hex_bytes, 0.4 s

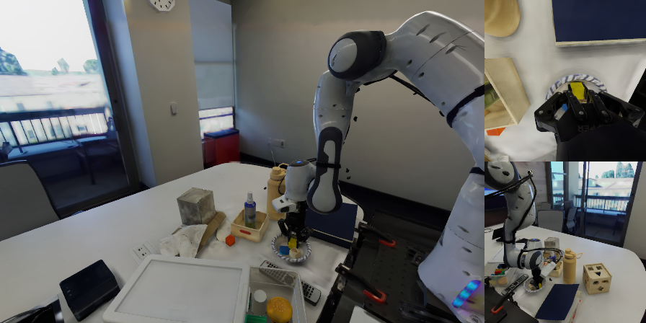R 195 604 645, 1 100 -2, 83 -2 -56, 31. Camera 625, -1 36 93, 100 2 0

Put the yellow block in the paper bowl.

7FB7FF8037F87FF808812
